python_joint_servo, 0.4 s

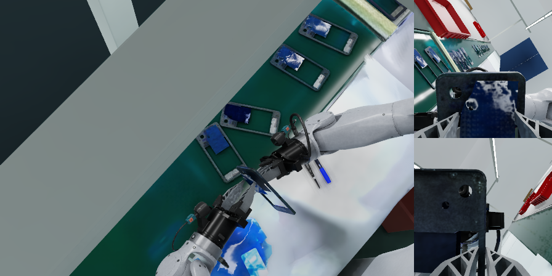R joints -50 -52 1 -69 111 -1 65, 384 19 171, 22 94 27, 54 12 -84, 5. L joints 57 -33 -31 -89 -92 29 -49, 384 48 225, 11 -99 -9, -54 -13 83, 43. Camera 331 253 1390, 17 -19 -97, -75 -66 0
right.servo_j([-0.878, -0.909, 0.013, -1.202, 1.938, -0.014, 1.137])
right.gripper.move(0.005)
left.servo_j([0.988, -0.584, -0.535, -1.557, -1.613, 0.511, -0.849])
left.gripper.move(0.043)

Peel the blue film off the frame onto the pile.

right.gripper.move(0.000)
left.servo_j([1.033, -0.550, -0.547, -1.574, -1.645, 0.460, -0.860])
left.gripper.move(0.000)
